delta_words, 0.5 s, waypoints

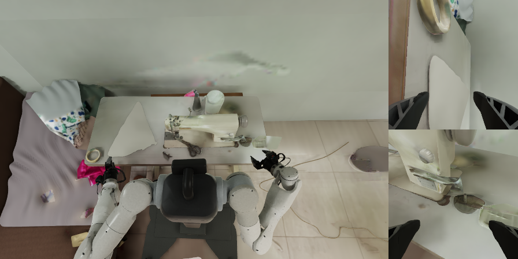R 363 1117 435, -37 57 74, 90 1 44, 82. L -513 1183 424, -27 30 91, -2 -95 31, 54. Camera 1246, -1 88 48, 100 1 0

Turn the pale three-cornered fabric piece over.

L up 1 near 1 tipaway 0 open 1
